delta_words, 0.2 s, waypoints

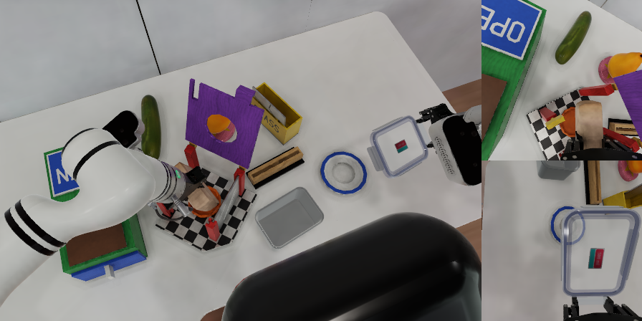R 356 622 342, -8 91 40, -40 -40 83, 45. L -90 646 233, 15 95 27, 76 -28 58, 28. Camera 767, 0 91 41, 100 0 0

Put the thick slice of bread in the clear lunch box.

R tipaway 0 close 45 L right 1 up 46 near 2 cw 2 tipleft 1 close 2
